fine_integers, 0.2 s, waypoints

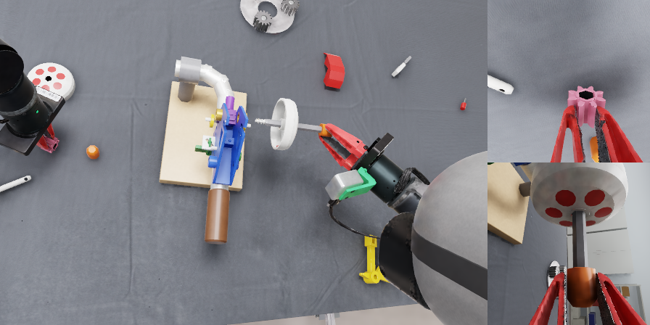R 375 -101 185, 77 61 -19, 27 -3 96, 20. L 422 367 42, -3 -7 -100, 89 -46 0, 12. Camera 153 198 700, 31 -25 -92, -10 -97 24
37486,-10132,18453,11050,18269,16518,1979,42174,36653,4171,26457,16132,-948,1221

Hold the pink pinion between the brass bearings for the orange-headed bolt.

37480,-10113,18450,11053,18265,16498,0,42283,37058,5858,26306,16399,-1001,0
